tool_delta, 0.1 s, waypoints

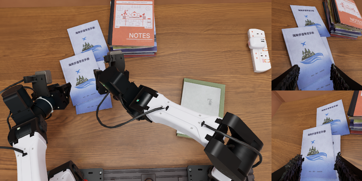R -113 719 312, -51 54 67, 85 39 34, 44. L -251 738 266, 27 57 78, 93 -36 -7, 43. Camera 897, 0 95 32, 100 0 0

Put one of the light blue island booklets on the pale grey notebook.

R500507562508489490499 L515470542518504482500
